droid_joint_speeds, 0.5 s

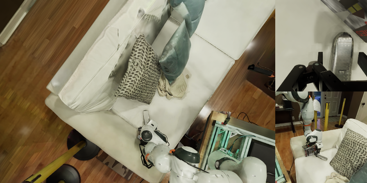R joints 6 68 -5 -112 22 176 47, 474 -38 175, -6 -5 -100, 91 41 -7, 62. Camera 612 -204 1658, 2 -5 -100, -95 -32 0

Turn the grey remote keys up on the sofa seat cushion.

[-0.01, 0.08, 0.01, 0.07, 0.00, 0.01, 0.00, 0.29]
